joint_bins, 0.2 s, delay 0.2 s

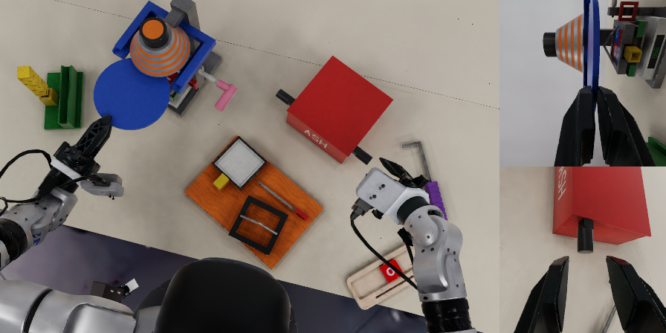R joints -19 -69 11 -12 16 17 36, 318 -192 81, 64 45 -62, 77 -39 50, 31. L joints -11 86 -48 -3 13 -3 56, 294 252 119, 94 -35 0, 0 1 -100, 4. Camera 85 -28 911, 23 5 -97, 21 -98 0

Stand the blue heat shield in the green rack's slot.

128 128 128 128 128 128 128 101 134 132 127 126 128 127 135 0
